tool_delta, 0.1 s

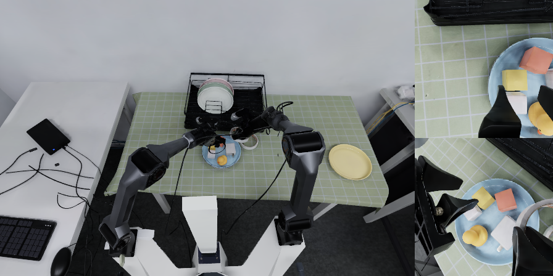R 101 864 581, -56 81 15, 68 35 65, 9. L -14 884 564, 6 92 39, 99 -1 -14, 44. Camera 978, -2 83 55, 100 3 0

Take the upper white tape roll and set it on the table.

R520480505508499522491 L496488478493511515501
